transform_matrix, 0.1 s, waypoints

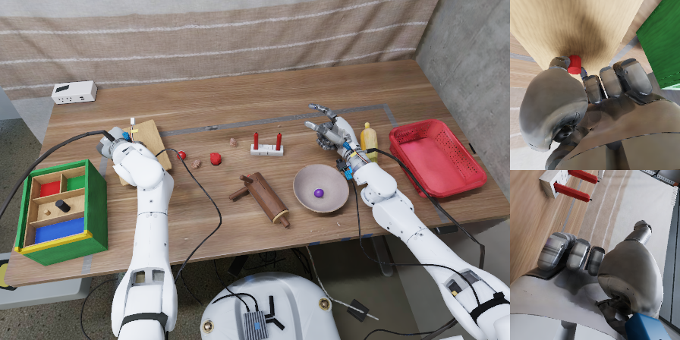R 651 -177 164, 42 91 6, -86 37 35, 95, tips -63 -111 233, -62 -224 231, -20 -142 134, 1 -143 131, 21 -149 124. L 717 349 66, 23 -13 -97, 49 87 0, 24, tips -64 148 218, -64 182 219, -32 149 122, -11 150 120, 9 156 113. Camera 68 86 850, 53 -10 -84, -18 -98 0
right matrix: -0.292 -0.860 0.420 0.651 0.201 0.374 0.905 -0.177 -0.935 0.349 0.064 0.164; gripper: 0.095; thumb: -0.063 -0.111 0.233; index: -0.062 -0.224 0.231; middle: -0.020 -0.142 0.134; ring: 0.001 -0.143 0.131; little: 0.021 -0.149 0.124
left matrix: -0.844 0.486 0.227 0.717 0.469 0.874 -0.125 0.349 -0.259 0.001 -0.966 0.066; gripper: 0.024; thumb: -0.064 0.148 0.218; index: -0.064 0.182 0.219; middle: -0.032 0.149 0.122; ring: -0.011 0.150 0.120; little: 0.009 0.156 0.113

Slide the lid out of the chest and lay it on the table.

left matrix: -0.841 0.492 0.224 0.718 0.476 0.870 -0.125 0.351 -0.256 0.001 -0.967 0.032; gripper: 0.000; little: 0.009 0.157 0.113
